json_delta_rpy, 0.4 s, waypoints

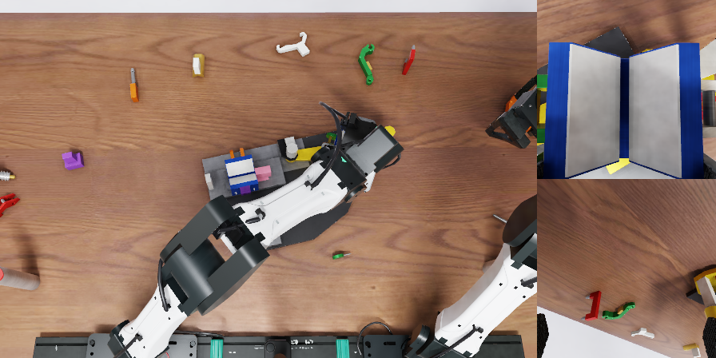R 416 -410 179, 25 26 -93, -72 69 0, 94. L 370 -135 58, 50 -16 -85, -29 -96 1, 64. Camera 41 24 908, 32 0 -95, 0 -100 0

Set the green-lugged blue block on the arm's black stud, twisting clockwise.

{"right": {"position": {"x": -0.1, "y": 0.1, "z": -0.1}, "grip": 1.00}, "left": {"position": {"x": -1.7, "y": -1.1, "z": -0.5}, "rotation": {"roll": 0.6, "pitch": 0.8, "yaw": -0.5}, "grip": 0.25}}
